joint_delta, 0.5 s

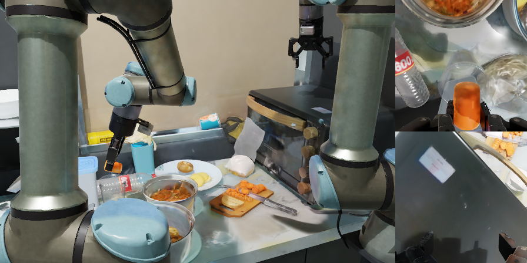R joints 65 -88 91 -102 -98 20, 536 -438 442, 9 -18 -98, 71 70 -6, 82. L joints 62 -76 115 -127 -70 -97, 543 267 184, 11 32 -94, -94 34 0, 33. Camera -465 371 645, 88 -34 -34, -36 -93 0

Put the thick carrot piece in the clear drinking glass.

L504549522427500504467
